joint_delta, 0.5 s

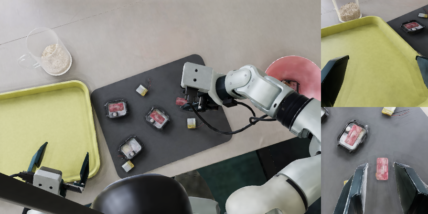R joints -49 -73 59 -8 53 26 38, 251 -114 32, 11 65 -75, 91 -37 -19, 29. L joints 34 21 7 -35 -12 7 -28, 198 153 40, 85 -42 -31, -45 -89 -5, 82. Camera 78 -18 946, 18 -4 -98, -23 -97 0

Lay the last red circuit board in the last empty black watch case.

R517534519537467474486499
